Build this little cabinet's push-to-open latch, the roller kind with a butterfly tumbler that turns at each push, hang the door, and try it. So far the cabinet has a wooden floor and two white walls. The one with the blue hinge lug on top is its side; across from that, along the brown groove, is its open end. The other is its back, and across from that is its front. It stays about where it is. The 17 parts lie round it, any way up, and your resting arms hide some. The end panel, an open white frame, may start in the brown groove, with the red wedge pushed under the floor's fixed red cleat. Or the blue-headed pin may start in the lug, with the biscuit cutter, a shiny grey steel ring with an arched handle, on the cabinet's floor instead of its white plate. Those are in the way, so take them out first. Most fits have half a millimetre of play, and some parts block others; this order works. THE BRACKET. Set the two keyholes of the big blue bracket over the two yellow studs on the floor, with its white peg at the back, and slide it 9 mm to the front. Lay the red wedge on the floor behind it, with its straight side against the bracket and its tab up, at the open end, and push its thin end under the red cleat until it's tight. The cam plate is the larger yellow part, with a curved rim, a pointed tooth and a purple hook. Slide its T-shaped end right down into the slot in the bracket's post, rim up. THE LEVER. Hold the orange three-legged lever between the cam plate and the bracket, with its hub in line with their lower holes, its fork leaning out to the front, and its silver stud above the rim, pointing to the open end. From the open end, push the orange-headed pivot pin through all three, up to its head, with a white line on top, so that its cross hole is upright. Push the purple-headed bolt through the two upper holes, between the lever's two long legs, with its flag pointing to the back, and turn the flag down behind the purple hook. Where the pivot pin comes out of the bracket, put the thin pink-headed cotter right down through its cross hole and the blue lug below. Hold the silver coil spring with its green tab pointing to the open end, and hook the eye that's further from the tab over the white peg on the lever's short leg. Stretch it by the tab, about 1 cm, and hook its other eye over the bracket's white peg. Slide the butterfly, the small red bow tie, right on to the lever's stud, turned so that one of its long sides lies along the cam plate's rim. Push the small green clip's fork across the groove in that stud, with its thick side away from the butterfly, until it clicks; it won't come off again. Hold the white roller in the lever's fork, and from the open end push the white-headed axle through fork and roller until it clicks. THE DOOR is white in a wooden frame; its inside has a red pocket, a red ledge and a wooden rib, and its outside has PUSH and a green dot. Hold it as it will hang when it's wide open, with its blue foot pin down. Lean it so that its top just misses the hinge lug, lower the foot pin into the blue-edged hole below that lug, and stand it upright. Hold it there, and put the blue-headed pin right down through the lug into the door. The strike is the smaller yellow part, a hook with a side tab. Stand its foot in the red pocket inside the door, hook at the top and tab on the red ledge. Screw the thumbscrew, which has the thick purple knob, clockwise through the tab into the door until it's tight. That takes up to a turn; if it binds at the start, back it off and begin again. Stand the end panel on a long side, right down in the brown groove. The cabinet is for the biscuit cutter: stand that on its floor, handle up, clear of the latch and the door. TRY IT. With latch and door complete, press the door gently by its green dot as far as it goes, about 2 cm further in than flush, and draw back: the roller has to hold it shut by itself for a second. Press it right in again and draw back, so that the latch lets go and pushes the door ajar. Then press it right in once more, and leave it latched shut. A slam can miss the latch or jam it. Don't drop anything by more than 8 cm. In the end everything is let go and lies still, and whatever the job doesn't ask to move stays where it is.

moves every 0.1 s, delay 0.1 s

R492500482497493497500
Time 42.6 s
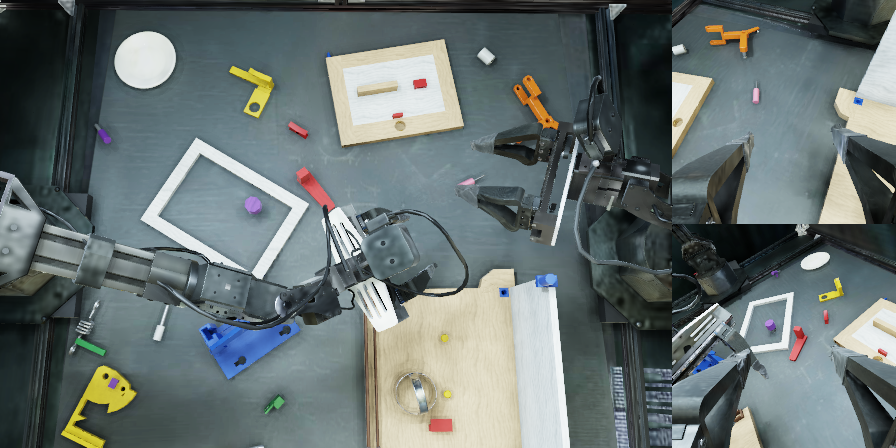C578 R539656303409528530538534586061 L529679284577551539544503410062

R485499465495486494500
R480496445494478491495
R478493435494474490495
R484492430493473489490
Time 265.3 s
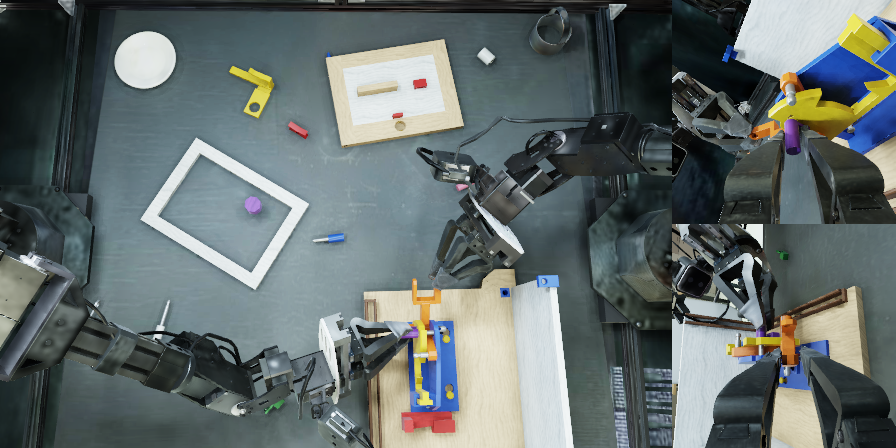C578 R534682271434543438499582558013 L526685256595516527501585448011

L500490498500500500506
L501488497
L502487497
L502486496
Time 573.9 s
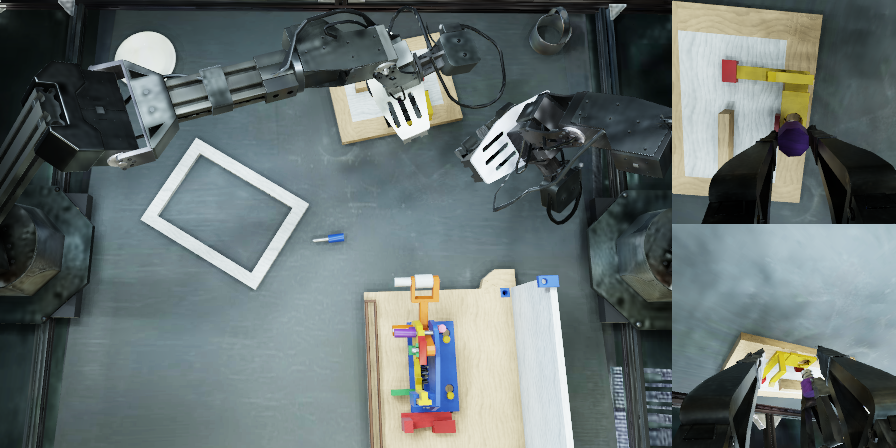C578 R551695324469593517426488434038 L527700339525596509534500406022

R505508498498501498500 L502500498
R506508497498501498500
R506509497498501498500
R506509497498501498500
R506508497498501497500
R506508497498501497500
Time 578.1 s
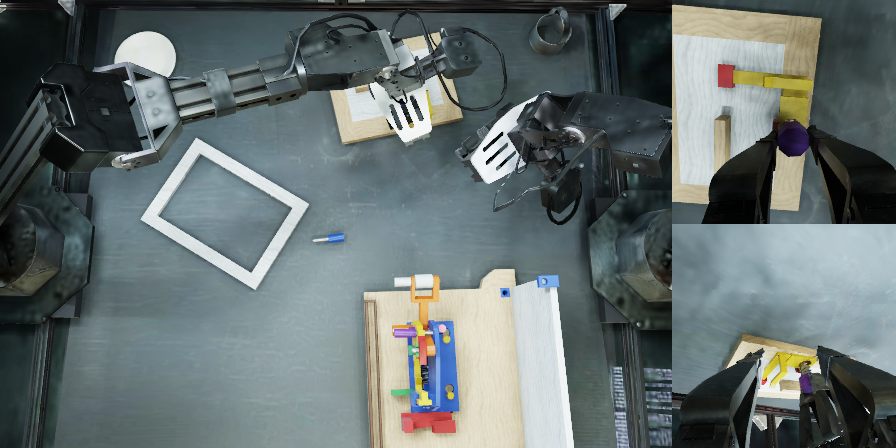C578 R551696324469594517426488434038 L528702338526596510534500406022

R505508497498501498500 L498502500
R505507498 L498502500
R505507498 L498502500
R504506498 L498502500
R504506498 L498502500
R504506498 L498502499
R505507498 L498502499
R505506498 L499501499
R503505499
R503504499 L500500501
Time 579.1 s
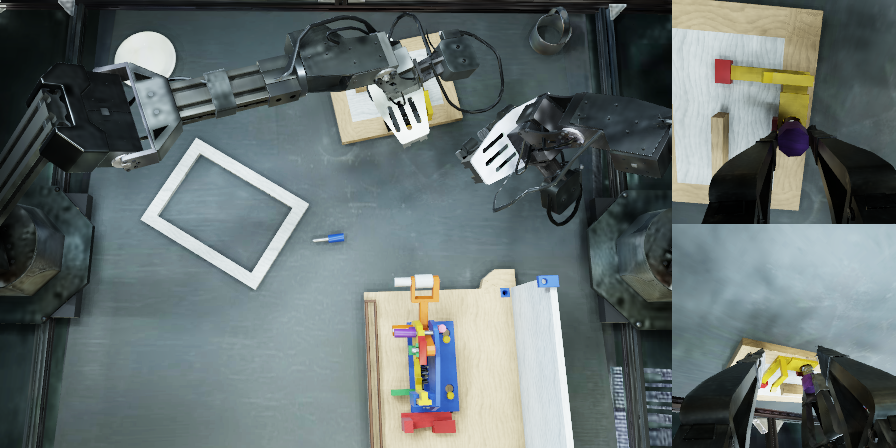C578 R552696324470594516425488435038 L527703338525596509534500406022

R503504499
R502503499
R503504499
R503503499
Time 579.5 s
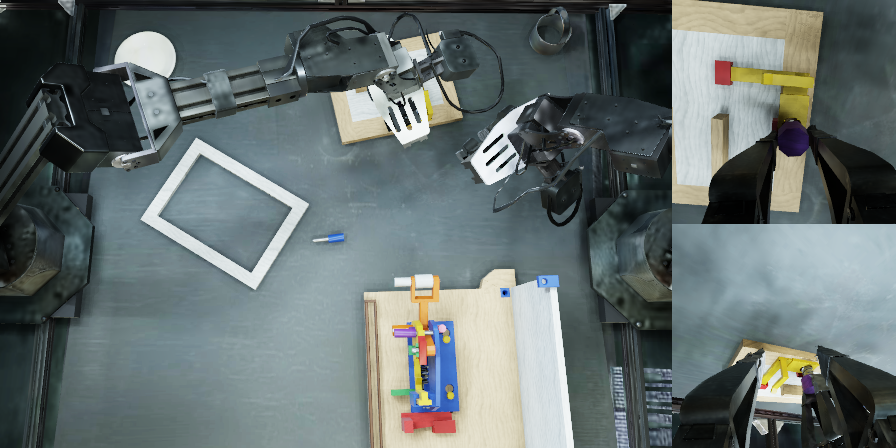C578 R552696324470594516425488435038 L527703338526596510534500406022

R502503499
R502503499
R502503499 L501498500
R503504499 L501498500
R502503500 L501498500
R502503500 L502498500
R502502500 L502498500
R502502500 L502499501
R502502500 L502499501
R502502500 L502500502
R502502500 L502500502
R502502500 L502501501
R502502500 L502502501
R501502499 L502503501
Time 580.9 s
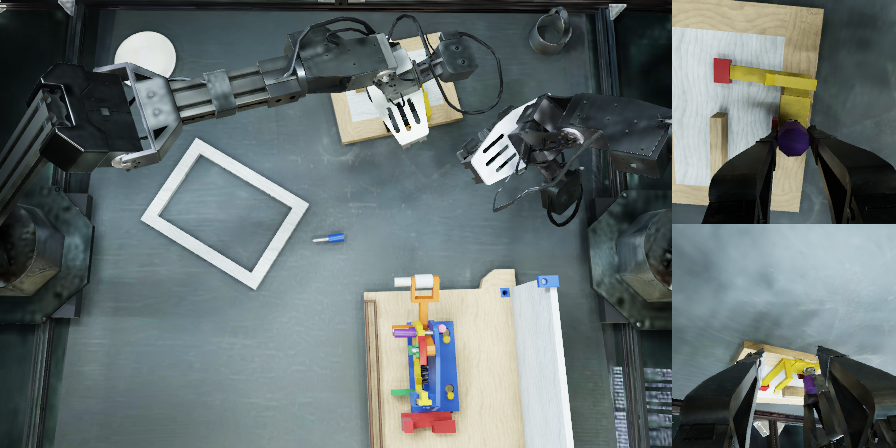C578 R552697323471594516425488435038 L527703338525596509534500406022

L501503500
L501503500
L500503500
L501503500
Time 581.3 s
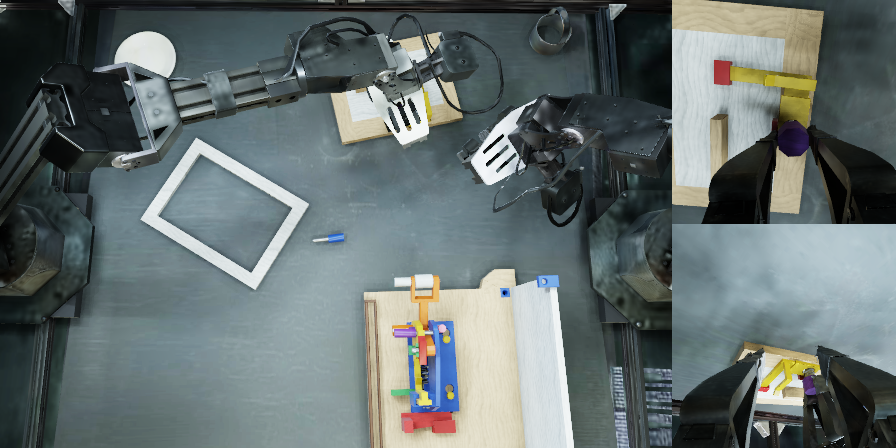C578 R552697323471594516425488435038 L527703338526596510534500406022

L501503500
L501503500
L501503500
L501503500
L500502500
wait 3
L500502500
hold
L500503500
L500504500
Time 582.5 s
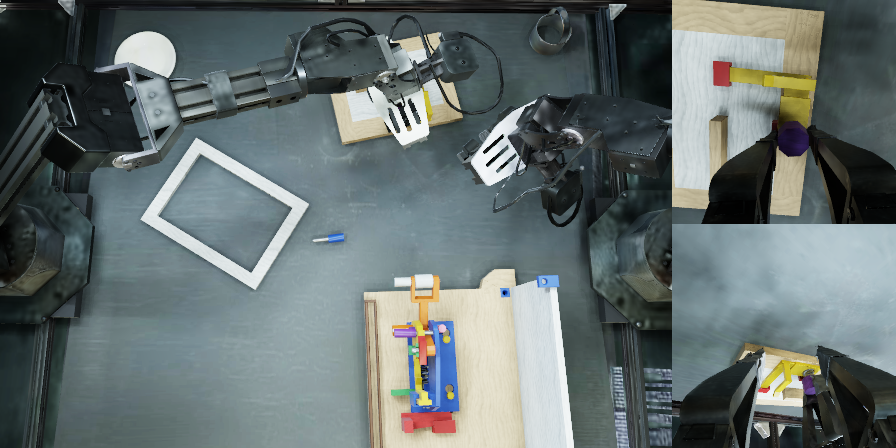C578 R553697323471594516425488435038 L527704338526596510534500406022

L500504500
L500503500
L500504499
L499505499
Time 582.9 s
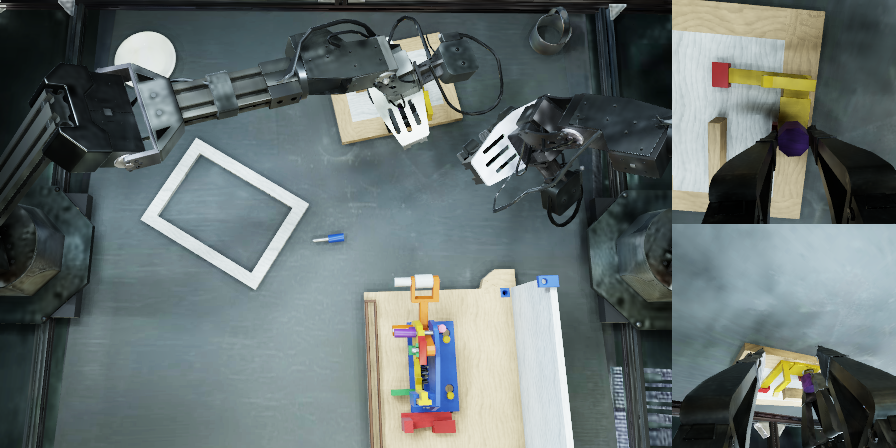C578 R553697323471594516425488435038 L528705338526596510534500406022

L500504500
L499504500
L500503500
L500500500
L500500500
hold
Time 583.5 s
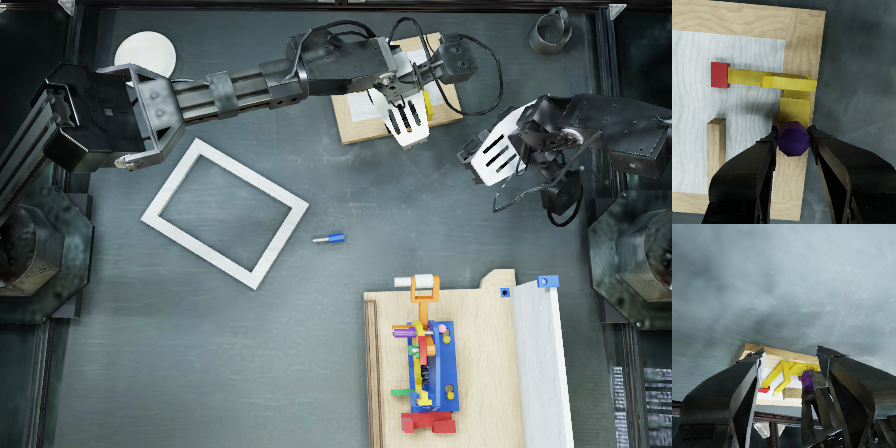C578 R553697323471594516425488435038 L528705338526596510534500406022

hold
hold
L501499500500500499514
hold
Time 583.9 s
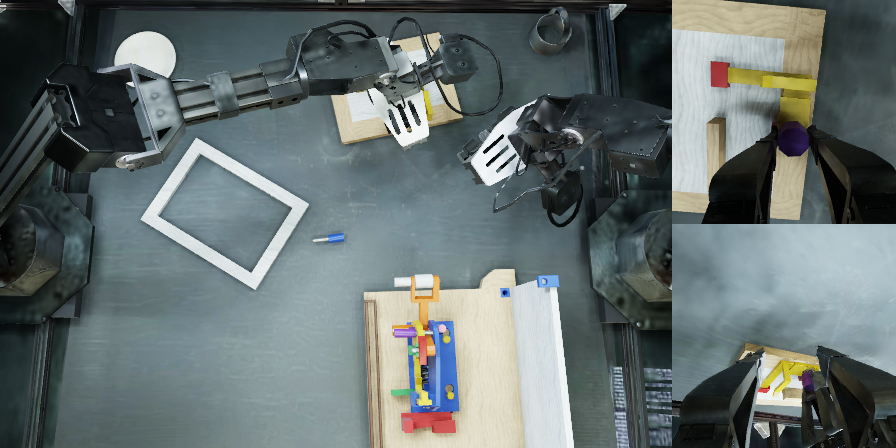C578 R553697323471594516425488435038 L528705338525596510534500406024

hold
L500500500500500500492
L499500500500500500491
L500500499500500500494
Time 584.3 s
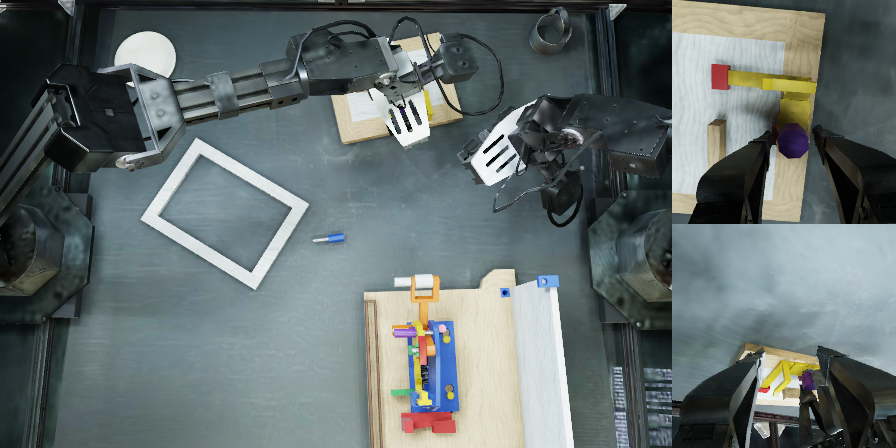C578 R553697323471594516425488435038 L528705338526596510534500406030

hold
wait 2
L499500500500500500508
L499500500500500500508
L500499500500500500505
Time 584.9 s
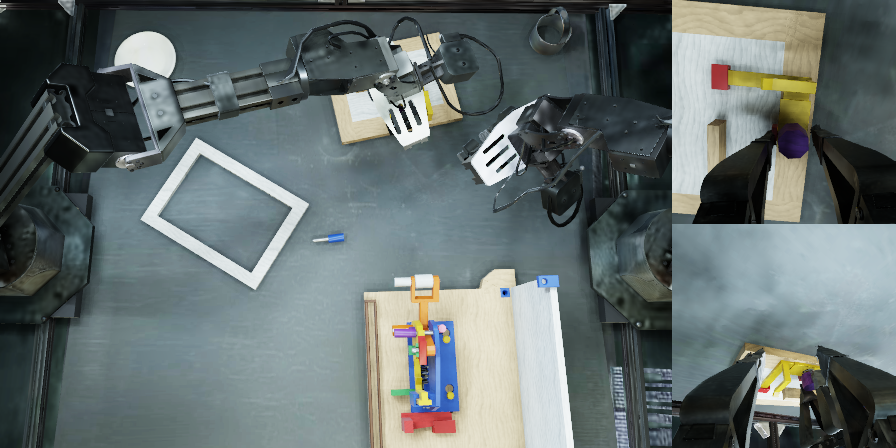C578 R553697323471594516425488435038 L528705338526596510534500406031

hold
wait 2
L498492499500500500505
L496486498500500500505
L493474497500500500505
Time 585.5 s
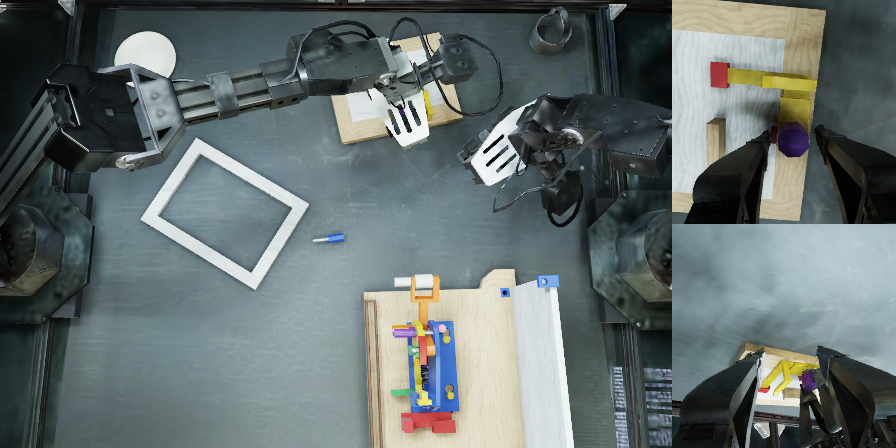C578 R553697323471594516425488435038 L527705338525596510534500406036

L492461497
L495467498
L498480499
L499489499
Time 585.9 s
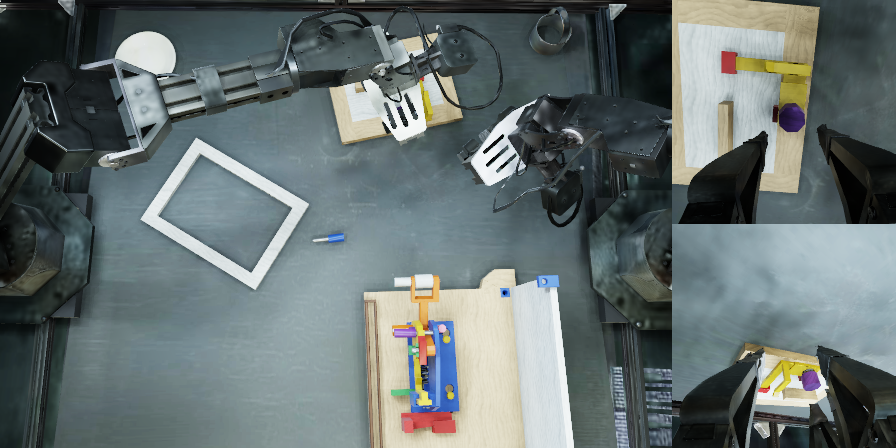C578 R553697323471594516425488435038 L525698338525596509534501406039

L500491499
L500491499
L501491500
L501491500
L501490500
L500490499
L501491500
L501492499
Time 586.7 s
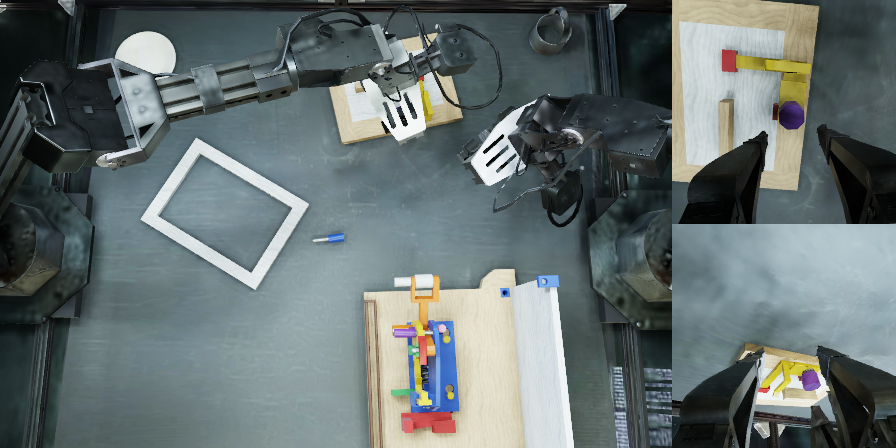C578 R553697323471594516425488435038 L525698337525596509534501406039

L501494499
L501494499
L501494499
L501494499
L500495500
L500497500
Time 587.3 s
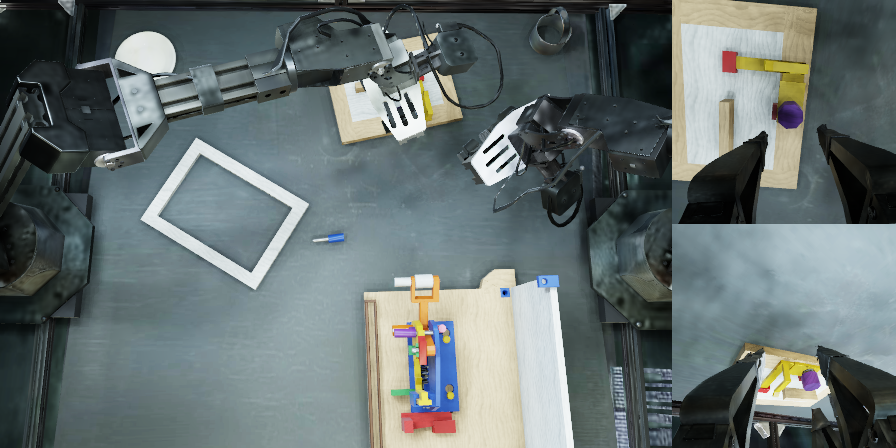C578 R553697323471594516425488435038 L525696337525596510534501406039

L500498500
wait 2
L486497499501500497500
L473497498502500494500
L459494497503500491500
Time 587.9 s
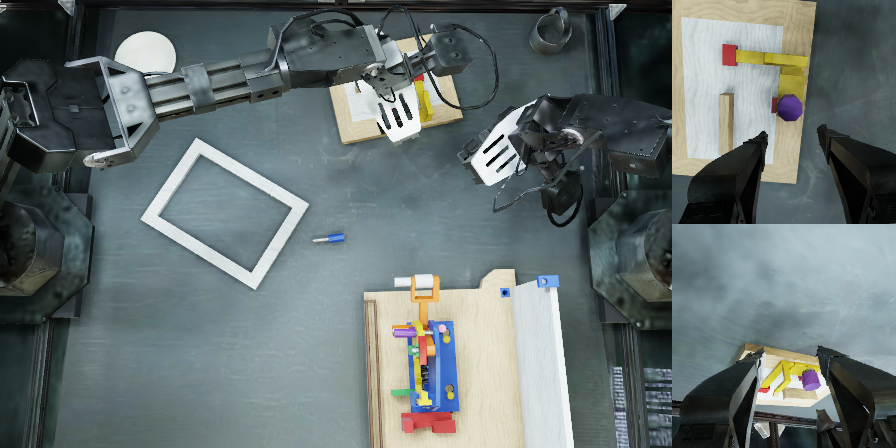C578 R553697323471594516425488435038 L522696336527596510534500406039

L449495498503500490500
R488497509497505496500 L443495500503499490500
R475493517494510493500 L440498500503499490500
R461488527491514490500 L440501497503499490500
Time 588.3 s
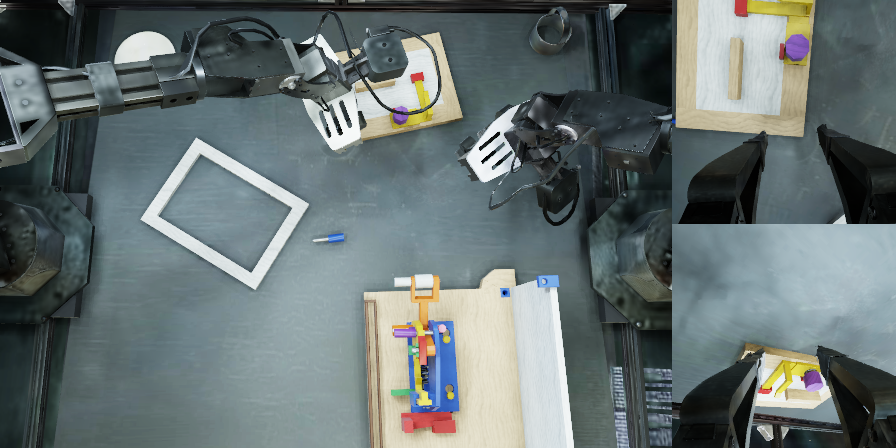C578 R551697325475596515422489439038 L505692334539591514533500406039

R452485531490516488500 L440503496503499490500
R449484534489517487500 L448505498502498492500
R448484534489518487500 L456505499502498494500
R464499524492513491500 L473508499
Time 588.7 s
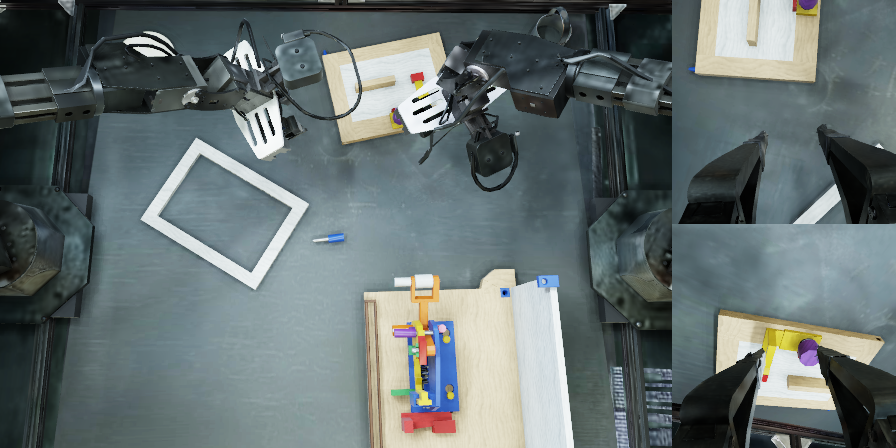C578 R533694336495600503408497460038 L485689332551584518533500406039

R478513515496507496500 L486509501
R490510508499503500500 L494511502
R494500505 L496511502
R495493504 L497511502
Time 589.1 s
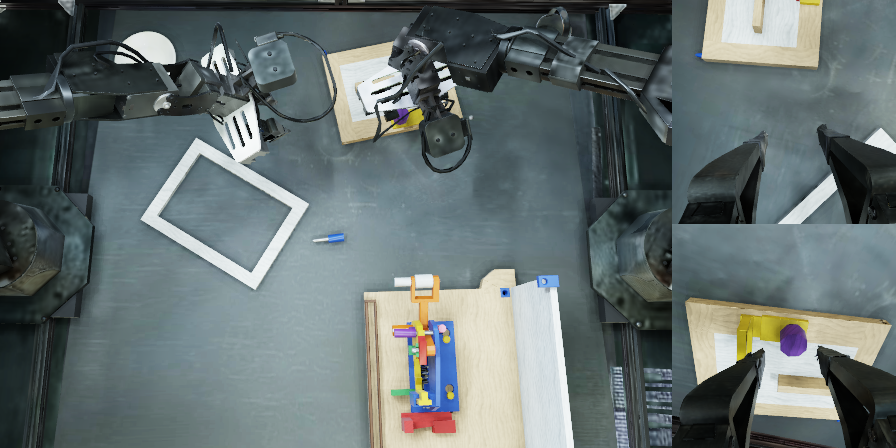C578 R529699339500600499406500465038 L482689332553583519534500406039

R495492504 L497511502499499503500
R496492504 L497510503
R496492503 L497510502
R496492503 L498510502
